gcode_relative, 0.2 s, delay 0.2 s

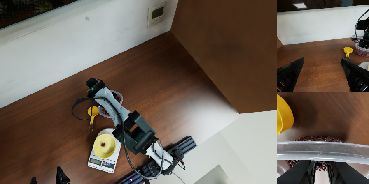R 435 -119 31, 0 3 -100, 60 -80 -2, 20. L 242 228 175, 99 -8 -11, -9 -99 -9, 96. Camera 229 -204 718, 26 -14 -95, -48 -88 0

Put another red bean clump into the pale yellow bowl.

T1 G91 G1 X0.1 Y-1.2 Z0.1 A0.0 B0.0 C0.0 S25.5
T2 G91 G1 X0.0 Y0.0 Z0.0 A0.0 B0.0 C0.0 S95.8
